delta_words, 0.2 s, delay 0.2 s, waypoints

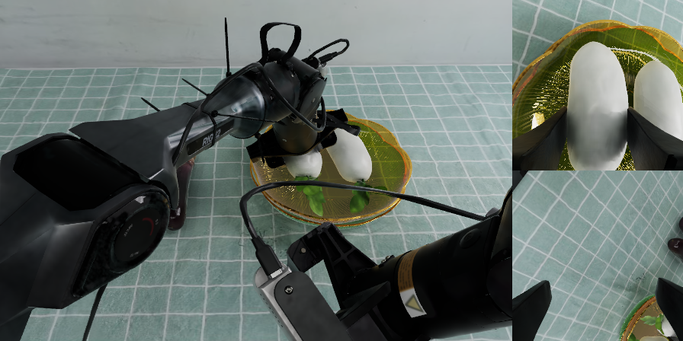R 61 377 170, -39 89 23, -55 -43 71, 101. L 65 458 489, 16 88 45, 93 -28 23, 52. Camera 521, -1 71 70, 100 1 0

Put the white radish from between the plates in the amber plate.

R right 0 tipaway 0 open 1 L right 1 near 2 tipaway 0 open 16
